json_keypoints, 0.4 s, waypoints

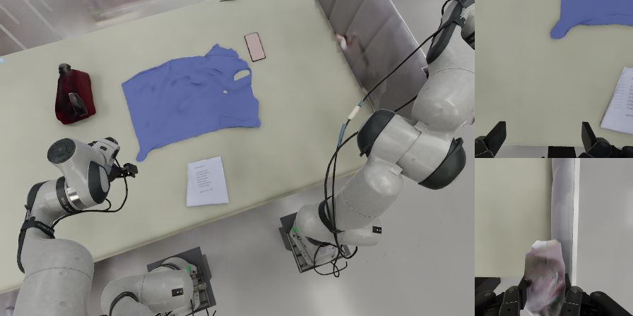R 363 -833 388, 0 1 -100, 0 -100 -1, 43. L 390 341 255, -1 -1 -100, 1 -100 1, 89. Camera 76 3 1226, 25 -9 -96, -32 -95 0
{"right": {"points": [363.8, -834.0, 507.8, 363.2, -801.3, 388.2, 363.2, -864.4, 387.5]}, "left": {"points": [390.7, 341.6, 374.7, 390.5, 286.2, 255.1, 389.8, 395.4, 254.4]}}

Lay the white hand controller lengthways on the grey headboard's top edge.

{"right": {"points": [364.9, -837.6, 494.1, 365.0, -827.2, 374.0, 365.0, -849.7, 374.2]}}
